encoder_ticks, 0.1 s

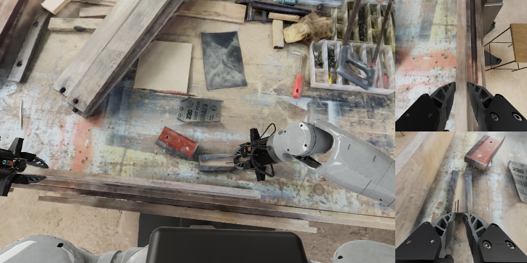R joints -59 -27 21 -115 14 21 45, 256 -96 16, -6 54 -84, 99 11 0, 18. L joints 14 15 17 -92 -13 -27 -63, 190 470 64, -2 -38 -93, -100 6 0, 21. Camera 101 22 824, 29 1 -96, 4 -100 0
1380,1746,2292,740,2212,2290,2559,18,2210,2218,2247,1003,1898,1746,1329,21

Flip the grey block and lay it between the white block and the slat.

1380,1738,2291,739,2211,2300,2558,18,2210,2218,2247,1003,1898,1746,1329,5
